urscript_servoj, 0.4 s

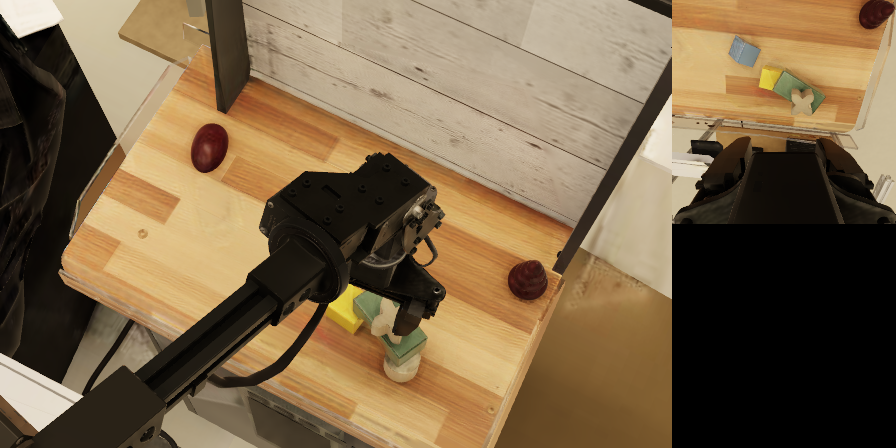R joints -13 -9 31 1 74 -20, 220 -49 150, -11 2 -99, 10 -99 -3, 52. Camera 6 -139 864, 33 17 -93, 47 -88 0
servoj([-0.2351, -0.1535, 0.5421, 0.0106, 1.2982, -0.3444])
rq_move(0)

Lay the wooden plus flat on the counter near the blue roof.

servoj([-0.2740, -0.1301, 0.5805, 0.0128, 1.2009, -0.3739])
rq_move(42)
